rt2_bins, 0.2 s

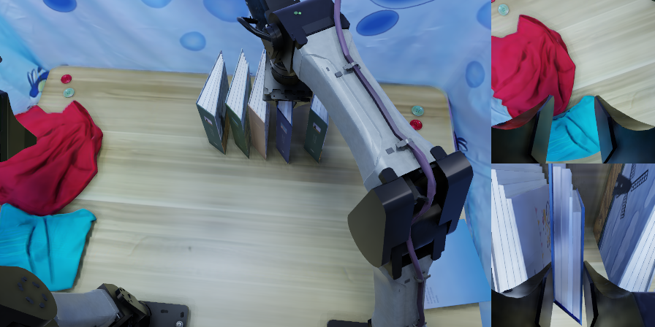R 414 -27 162, 37 -3 -93, -3 -100 2, 28. L 271 401 252, 61 -23 -75, -34 -94 1, 46. Camera 54 -5 730, 37 7 -93, 9 -100 -4

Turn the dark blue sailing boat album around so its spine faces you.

0 127 128 128 128 129 128 136 128 128 128 128 128 128 120
